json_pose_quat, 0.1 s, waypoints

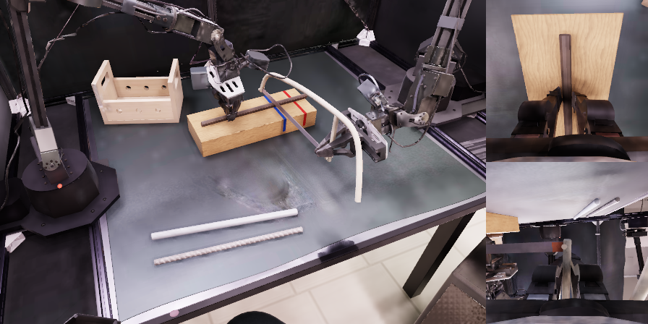R -149 -47 101, 7 98 -17, -99 9 9, 2. L 93 68 64, 0 -14 -99, 100 2 0, 12. Camera -619 305 596, 68 -26 -68, -36 -93 -1
{"right": {"position": [-0.149, -0.047, 0.101], "rotation": [0.453, -0.495, 0.582, 0.459], "gripper": 0.002}, "left": {"position": [0.093, 0.068, 0.064], "rotation": [0.051, 0.698, 0.712, -0.049], "gripper": 0.012}}

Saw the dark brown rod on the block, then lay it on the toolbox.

{"right": {"position": [-0.132, -0.048, 0.091], "rotation": [0.450, -0.492, 0.588, 0.458], "gripper": 0.000}, "left": {"position": [0.092, 0.068, 0.064], "rotation": [0.050, 0.696, 0.715, -0.046], "gripper": 0.000}}
